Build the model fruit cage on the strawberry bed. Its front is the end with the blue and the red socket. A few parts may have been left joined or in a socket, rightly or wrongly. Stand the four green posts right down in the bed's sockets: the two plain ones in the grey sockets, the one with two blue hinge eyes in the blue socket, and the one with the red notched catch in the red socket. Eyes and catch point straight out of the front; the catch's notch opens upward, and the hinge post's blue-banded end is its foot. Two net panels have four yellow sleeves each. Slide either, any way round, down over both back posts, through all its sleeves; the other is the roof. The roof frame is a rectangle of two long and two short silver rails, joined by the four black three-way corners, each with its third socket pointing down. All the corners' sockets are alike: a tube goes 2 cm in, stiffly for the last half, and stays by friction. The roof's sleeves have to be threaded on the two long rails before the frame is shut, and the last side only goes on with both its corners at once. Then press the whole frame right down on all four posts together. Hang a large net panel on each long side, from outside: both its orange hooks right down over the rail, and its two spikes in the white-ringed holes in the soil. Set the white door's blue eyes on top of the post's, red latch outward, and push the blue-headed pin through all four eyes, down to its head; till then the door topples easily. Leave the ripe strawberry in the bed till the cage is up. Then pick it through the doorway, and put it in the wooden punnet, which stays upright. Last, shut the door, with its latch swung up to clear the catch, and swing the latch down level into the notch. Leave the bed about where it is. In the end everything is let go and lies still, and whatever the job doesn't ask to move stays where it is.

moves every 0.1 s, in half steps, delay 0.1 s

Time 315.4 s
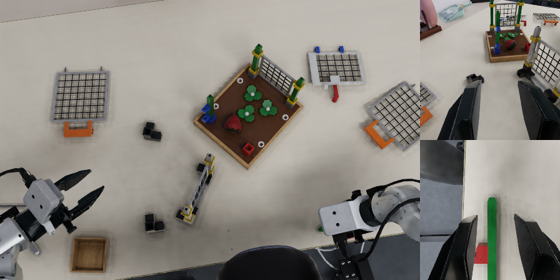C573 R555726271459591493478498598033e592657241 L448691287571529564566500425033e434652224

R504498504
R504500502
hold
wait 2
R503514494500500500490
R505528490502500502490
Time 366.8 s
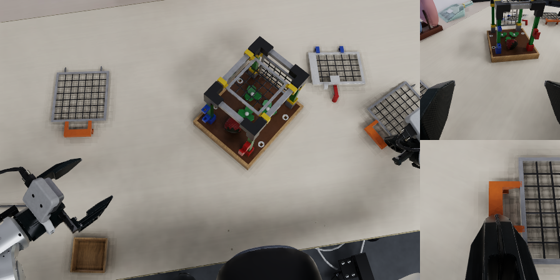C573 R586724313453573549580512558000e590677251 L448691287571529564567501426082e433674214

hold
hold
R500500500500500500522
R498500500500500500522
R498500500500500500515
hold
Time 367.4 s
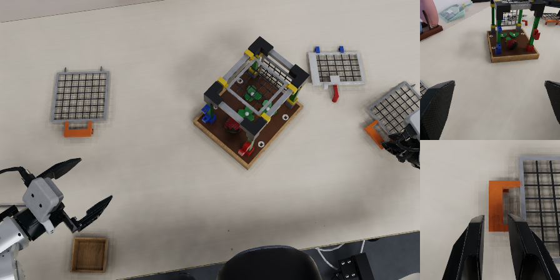C573 R586724313453573549580512558021e590677251 L448691287571529564567501425082e433674215

hold
hold
hold
R495512508
R491522515
R490524517
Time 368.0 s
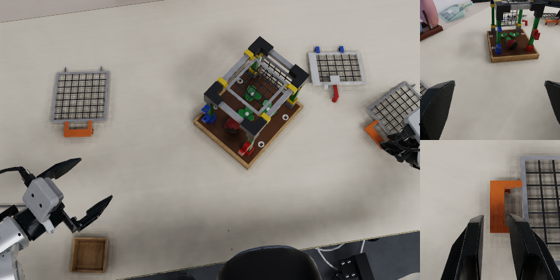C573 R584725314452573549580513559022e589678251 L448691287571529564567501425082e433674215

R493522515
R493518511
R493514509
R497508506
R497502506
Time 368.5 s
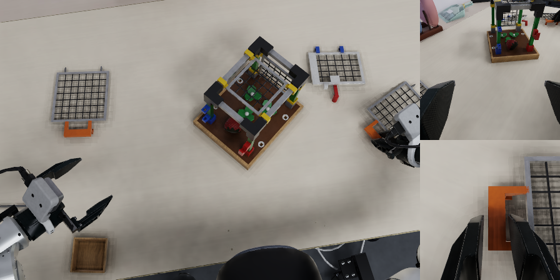C573 R583729316453573549580513558022e587680254 L448691287571529564567501425082e433674215

R498500504
R498500502
R496500502
R498500502
R498500502500500498479 L500500500500500500460
R498500502500500498479 L500500500500500500460
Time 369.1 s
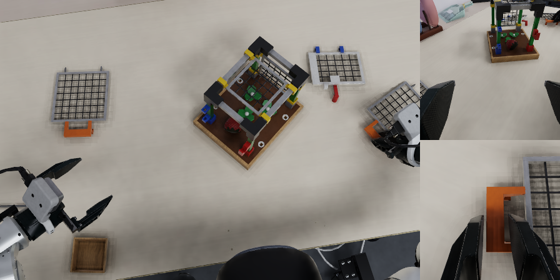C573 R583729316453573549580512558018e587681254 L448691287571529564567501425075e433674215

R498500500500500498487 L500500498500500500460
R500500500500500500487 L500500500500500500474
R500500500500500500487 L500500500500500500487
hold
hold
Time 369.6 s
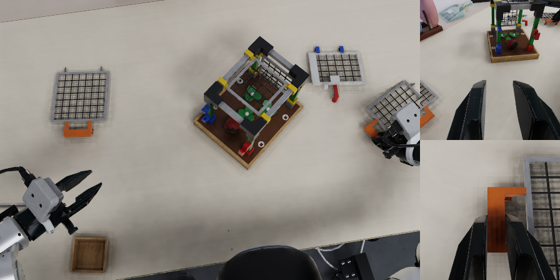C573 R583729317454574549580511558015e587680254 L448691287571529564567501425024e433674214

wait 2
R500480498 L537476495527514517500
R498458498 L573452491553530533500
R467438485511492507490 L600450487574540549500
R436430472521484514490 L604460488579542552500
R394422456534472521490 L606476488579542554500
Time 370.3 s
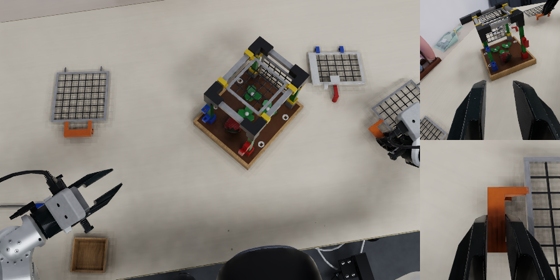C573 R583724313454574549580510559015e590676250 L460684286577524559550535421024e434677214

R362412453546464526490 L606492488577544554500
R346410449551460529490 L606508486575544553500
R340406451557460532490 L606518484573544551500
R342412449559460532490 L608530482573542551500
R347420441559460532490 L606538484573542551500
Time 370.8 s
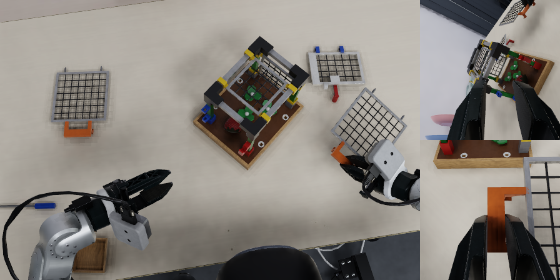C573 R557713298433553552562503578015e595668235 L483680285586523547503588452024e436685221

R353440436558460528490 L606548484573542553500
R360464426552460523490 L606556486571542555500
R388488433538468518490 L604568486571542553500
R413506440529474511490 L602578486571542553500
R451510461516484505490 L582578488556534544500
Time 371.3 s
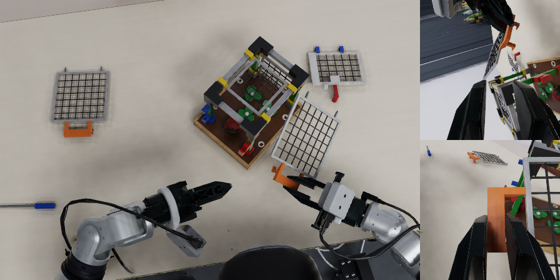C573 R529704286413519546542480589015e595678231 L506688282588532535462591513024e442694234

R476504478506492503490 L563572488545526536500
R491498489 L535546491524516520500
R495496493 L517522494511508511500
R495498493 L509506495502504504500
R497498494 L509502495
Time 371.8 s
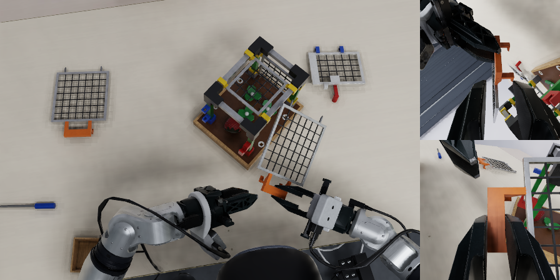C573 R525705284411516542538476589015e593683230 L515699281585541532448576540024e449700239

R497498494 L509500495
R496498496 L509500495
R498496498 L507498495
L504498496
hold
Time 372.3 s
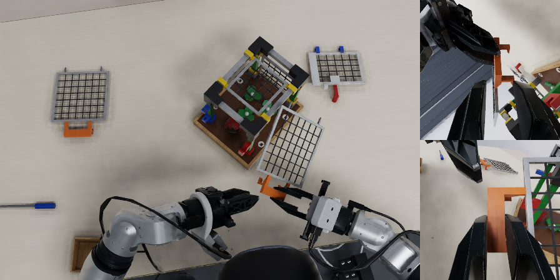C573 R525705283411516542538477590015e593683230 L516699281586542531449576540024e449700240

hold
hold
L516508505502500498500
L527516511
L531522515
L527524515
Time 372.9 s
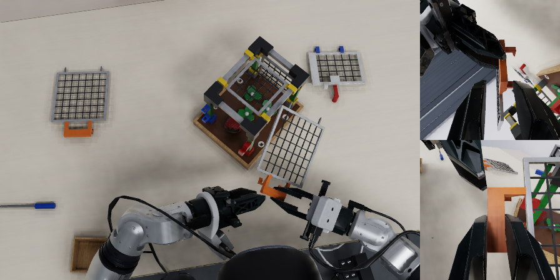C573 R525705283411516542538477590015e593683230 L520700281587540531450576541024e452701241

L523518512
L517516510
L508510505
L502506502
hold
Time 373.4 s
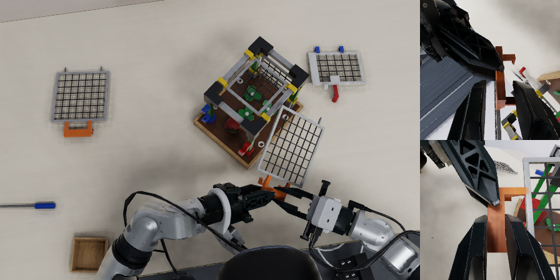C573 R525705283411515542538477590015e593683230 L524703283586540531450576541024e455703242

hold
L500502502500500500476
L500502502500500500476
L500502500500500500489
L500502500500500500494
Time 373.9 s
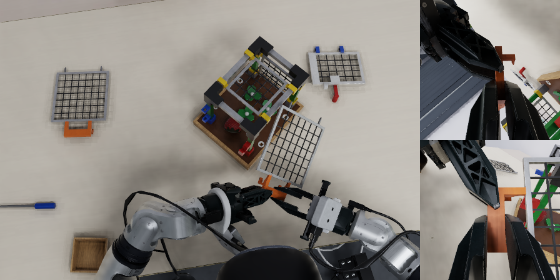C573 R525705283411516542538477590015e593683230 L524703283586540531450576541007e455703242

L500500500500500500494
L500500500500500500494
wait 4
R500500500500500500514
R500500500500500500512
R502500500500500500509
R504502498
R517498492
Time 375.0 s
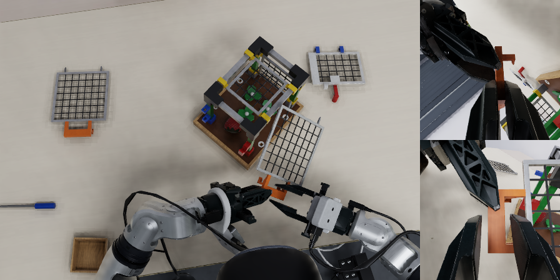C573 R525705282410515542538477590025e594681229 L524703284586541531449576541007e456703243

R531496487
R545488494500502498500 L507452527486492479494
R552480503502504496500 L513406555472484457494
R565470538499512488500 L506378585458474440494
R576466571496522480500 L497376598450470435494
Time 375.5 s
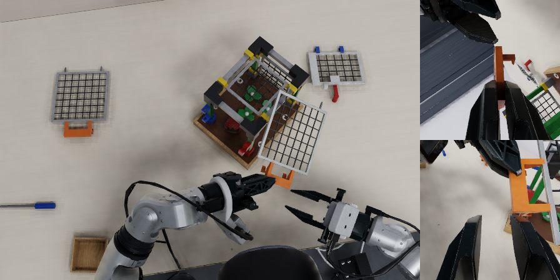C573 R533704280411520542537477590025e595674227 L525694289589531533458585531007e457702247

R590454593490530483500 L481392613444464436494
R601452596487536489500 L471402620440462438494
R610442585484540502500 L458422627435458442494
R614438571483540512500 L451436630433458443494
R600450544482534524500 L444460625431456447494
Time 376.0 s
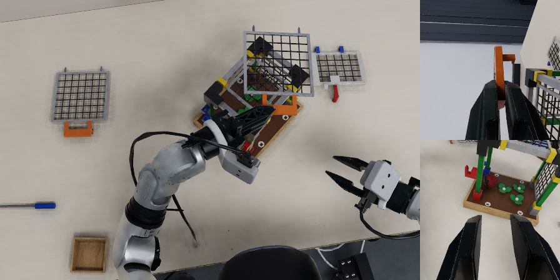C573 R554695296425534556555486582025e595663229 L521671317585507553505598480007e466696259

R584464524483528529500 L440478619428456451494
R553480511490518521500 L440498605426456455494
R529488509497510510500 L441512595424458457494
R515494507500506504500 L447530575421460460494
R511496507 L450540560419462462494
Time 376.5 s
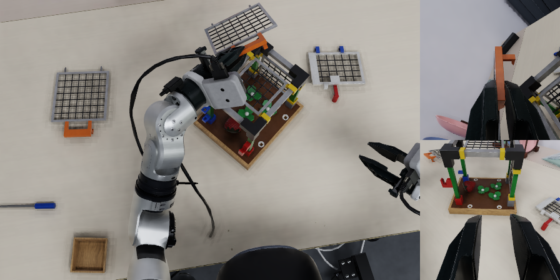C573 R563691299427529562564499576025e595663227 L510671338568515572544570443007e472688266

R512496505 L463550535417466466494
R510496505 L470554517417468466494
R508496505 L485558493420474470494
R506496503 L494556477424480473494
R504496502 L500532480453490484494
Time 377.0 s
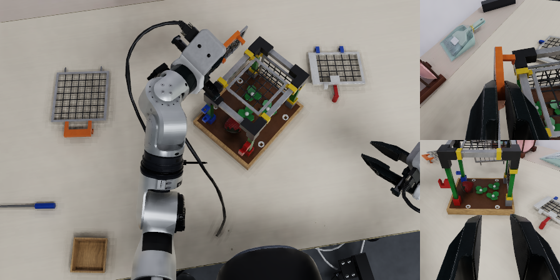C573 R565691299428529563566500575025e595663227 L503683343557545569572514432007e476679271

L503508490481496492494
L502492498
L504484500
L504484500
L504484502
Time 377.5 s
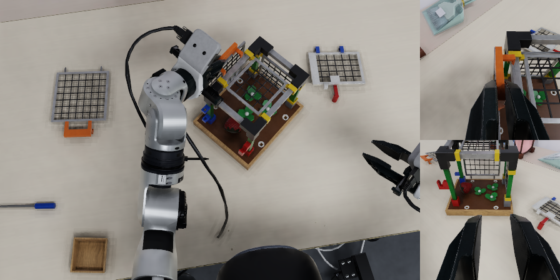C573 R565691300428529563566500575025e595664227 L502688341557552563575498434007e477676272

L504484502
L502488502
L500494500
hold
hold
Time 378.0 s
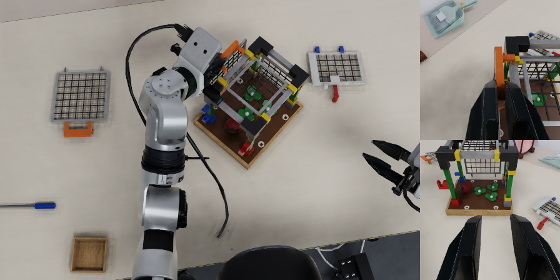C573 R565691300428529563566500575025e595664227 L503686341558551564574499433007e477676272

hold
hold
L504504496
L509506493
L513510491
L513516489
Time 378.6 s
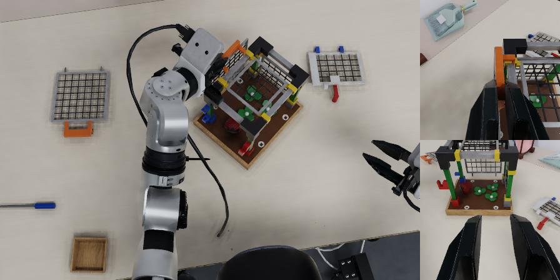C573 R565691300428529563566500575025e595664227 L504686341558550564574500433007e477676272

L507512493
L502508496
L500508500
L500508500
L500510500
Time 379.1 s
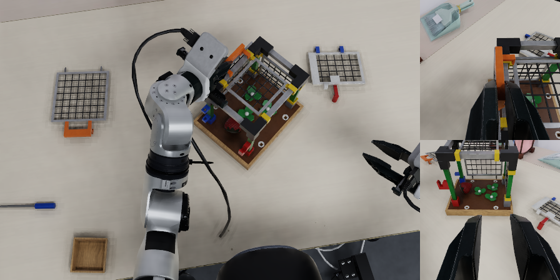C573 R565691300428529563566500575025e595664227 L505686340558550564574500433007e478678272

L500510500
L500508500
L498506500
L498504500
hold
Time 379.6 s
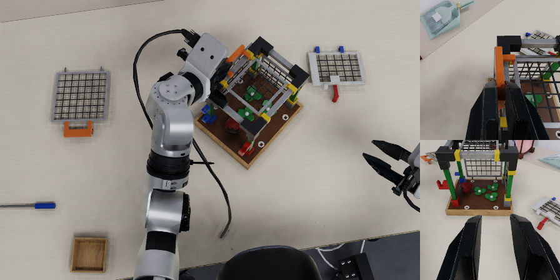C573 R565691300428529563566500575025e595664227 L505687340558551564574500433007e478678271

hold
hold
L500504500
L500512500
L500510500
L500508500
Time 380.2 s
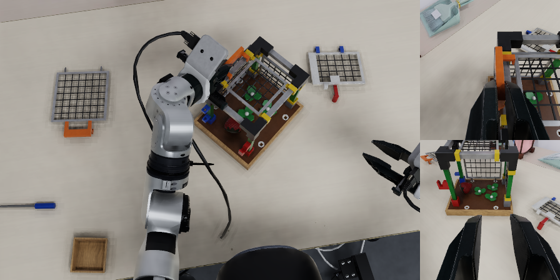C573 R565691300428529563566500575025e595664227 L505689339558551564574499433007e478679271

L502510500
L502508500
L502510500
L502512500
L502508500
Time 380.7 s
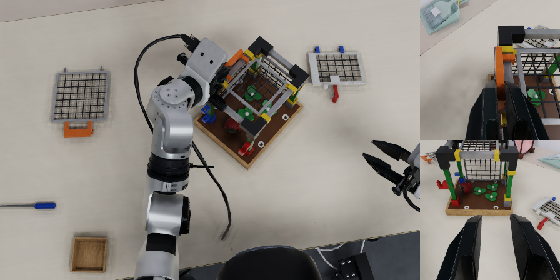C573 R565691300428529563566500575025e595664227 L505691339558551564574500433007e478681271

L502510500
L502516500
L500500500
L500500500500500500494
hold
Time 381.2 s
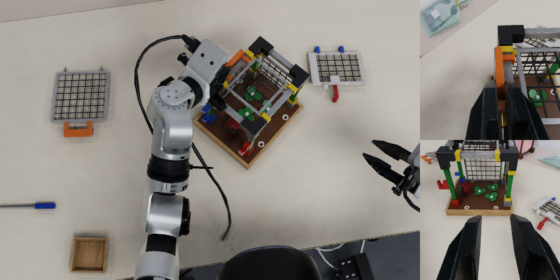C573 R565691300428529563566500575025e595664227 L505692340558550564574501432007e478682270

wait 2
L498502500500500500518
L498502500500498500518
L496500500500500500513
L496496498
L489488485
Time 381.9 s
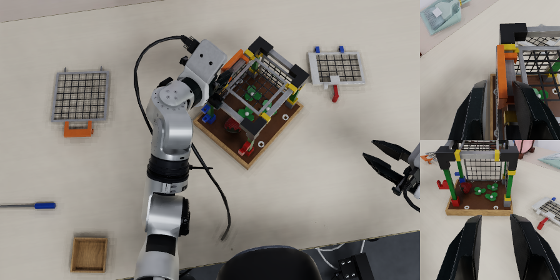C573 R565691300428529563566500575025e595664227 L504692340557551565574501433023e477682270

L478478474
L456472472500496498500
L442472472
L405486487498486496500
L374498498499480494500
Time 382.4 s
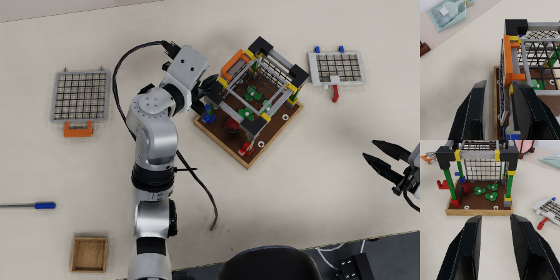C573 R565691300428529563566500575025e595664227 L495688335556551566576501435023e471683269

L359512505497474492500
L357522506497472490500
L359538501497468492500
L358546496497466492500
L360556489496464496500
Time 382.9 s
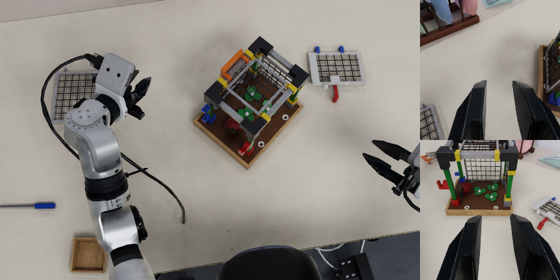C573 R565691300428529563566500575025e595664227 L463694335541552575589497454023e459685264

L365564483496462496500
L374578470494460499500
L381584461494458501500
L400594450494458503500
L415598444493458505500
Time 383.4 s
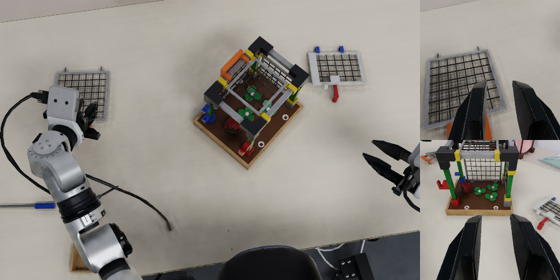C573 R565691300428529563566500575025e595664227 L435712328517558580598496483023e453690256

L450582453497466506500
L477562464499476506500
L490528481502486504500
L489504493502492504500
L493504493
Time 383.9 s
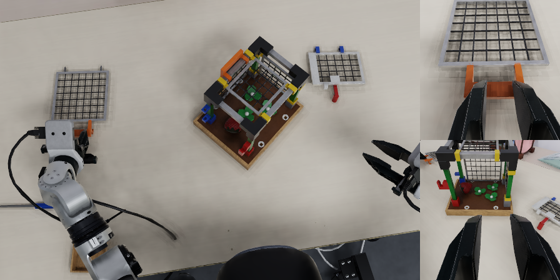C573 R565691300428529563566500575025e595664227 L428727320499560580600499501023e455700249

L495504493
L494504495
L494504495
L494504495
L496504496
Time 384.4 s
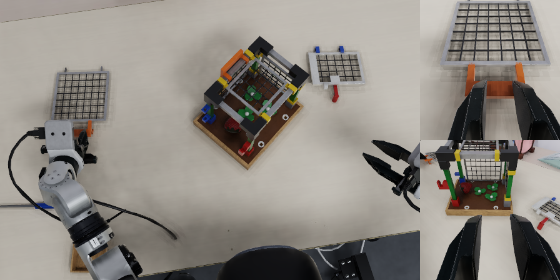C573 R565691300428529563566500575025e595664227 L428727320499560580600499503023e456700249

L496504496
L498502498
L498502498
hold
hold
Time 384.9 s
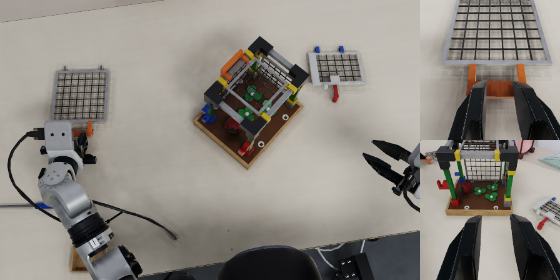C573 R565691300428529563566500575025e595664227 L428727320498560580600499503023e456700249

hold
hold
hold
hold
L500500500500500500540
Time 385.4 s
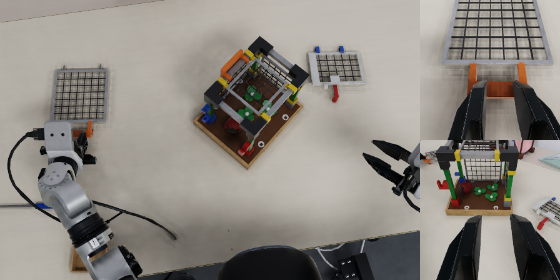C573 R565691300428529563566500575025e595664227 L428728320498561580600499503023e456700249

L500500500500500500540
L504500500500502500536
L504500502500502500517
L504500502500502500506
L504498504
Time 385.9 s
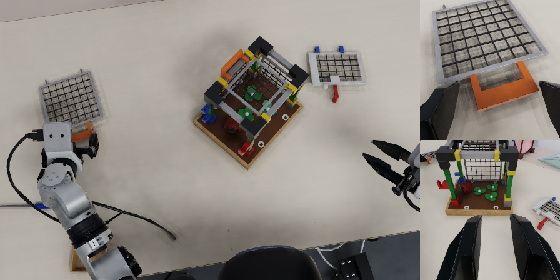C573 R565691300428529563566500575025e595664227 L427728319498561579600499504073e455700249

L502494504
L502494504
L500502516502496500500
L497510528502492500500
L497520530500492500500
L496524522
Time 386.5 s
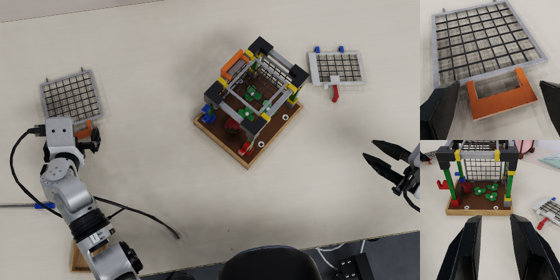C573 R565691300428529563566500575025e595664227 L427729322496560580600499505073e456699251

L498522516
L499514514
L495506508
L496500504
L496496502
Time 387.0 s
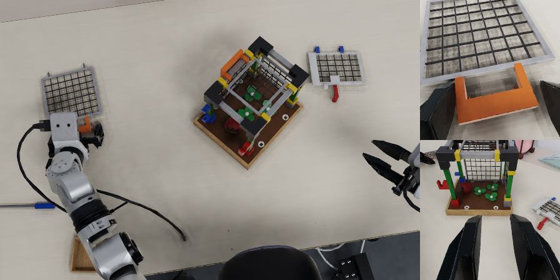C573 R565691300428529563566500575025e595664227 L428733325495562578600499506073e456696254

L496494502
L496494502
L496494502
L496496502
hold
hold
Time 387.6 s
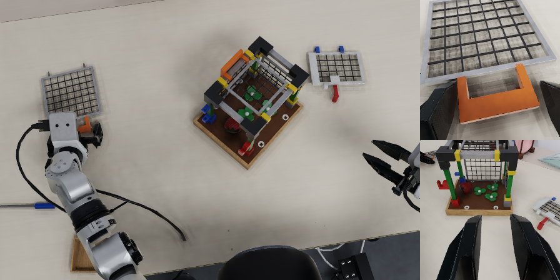C573 R565691300428529563566500575025e595664227 L427732325495561579600500507073e456696254

hold
hold
L500500500502500500460
L500500500500500500460
L500500500500500500460
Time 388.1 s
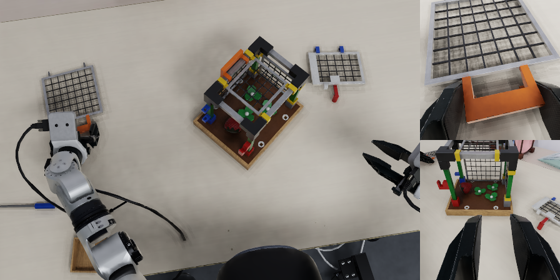C573 R565691300428529563566500575025e595664227 L427732325495561579600500507060e456696254

L502502498500500500460
L502500498500500500460
hold
hold
hold
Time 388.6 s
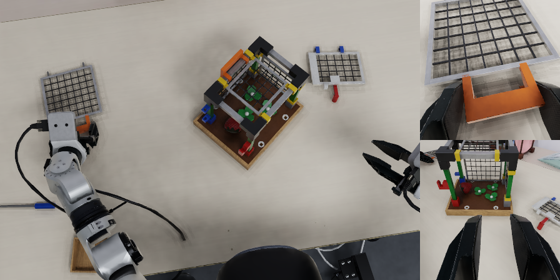C573 R565691300428529563566500575025e595664227 L427732325494561579600500507060e456696254

hold
L502502500500500500514
L500500500500500500514
L500500500500500500511
hold
